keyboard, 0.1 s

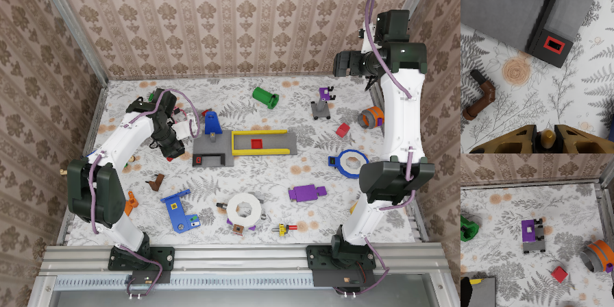R 340 606 609, 5 75 66, 100 -1 -6, 93. L -198 822 478, 17 98 12, 44 4 -90, 13. Camera 948, -3 87 49, 100 3 0

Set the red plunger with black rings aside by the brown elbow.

L> a7 f4 w4 k1 j3 x13
